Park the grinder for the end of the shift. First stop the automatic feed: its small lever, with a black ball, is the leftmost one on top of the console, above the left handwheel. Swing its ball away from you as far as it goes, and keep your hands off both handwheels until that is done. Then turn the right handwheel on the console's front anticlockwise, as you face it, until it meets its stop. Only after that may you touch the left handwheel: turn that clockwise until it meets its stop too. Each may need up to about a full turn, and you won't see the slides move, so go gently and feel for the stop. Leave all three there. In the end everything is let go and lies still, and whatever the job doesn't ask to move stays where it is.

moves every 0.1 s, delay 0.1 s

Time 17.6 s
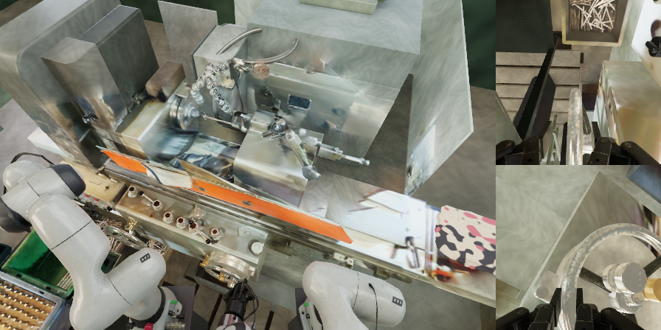C555 R490814320520547586410543497020e526686217 L320806378548586486531498595048e359664340

R490480504502499497500
R489480504502499497500
R488477504
R486474505
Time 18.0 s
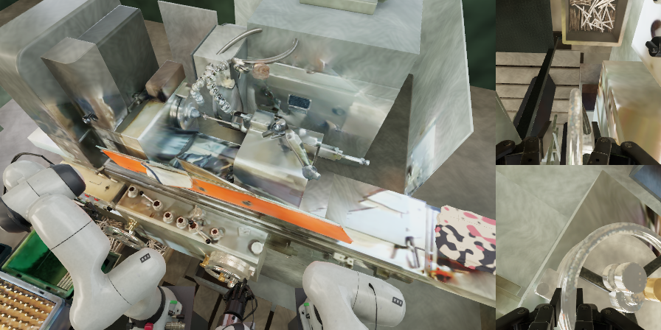C555 R490813320520546586411545497020e526686217 L320806378548586486531498595048e359664340

R486474505
R487475505
R487475505
R487476504
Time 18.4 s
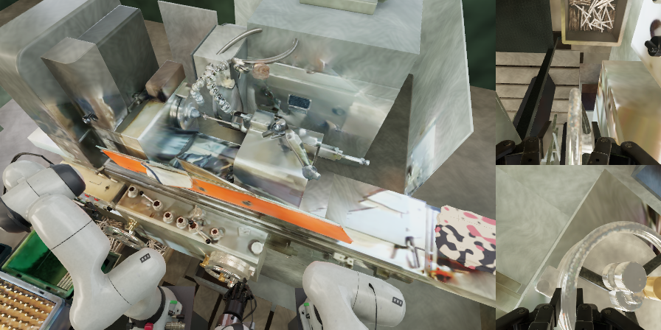C555 R490813320521546586411546497020e526686217 L320806378548586486531498595048e359664340

R488476504
R489479504
R493484503500501501495
R495487502500501502495
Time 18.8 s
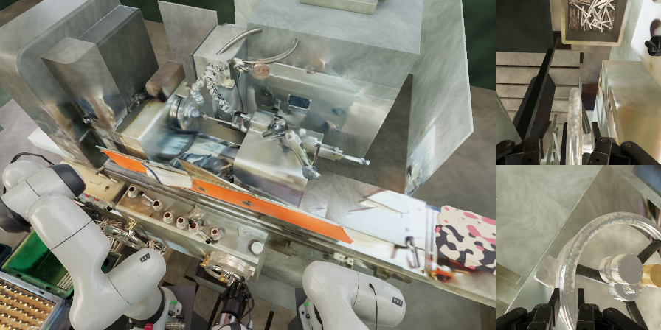C555 R487810321521545587412547496023e525684217 L320806378548586486531498595048e359664340

R497489501500501502494
R500500500500500500490
R500500500
hold
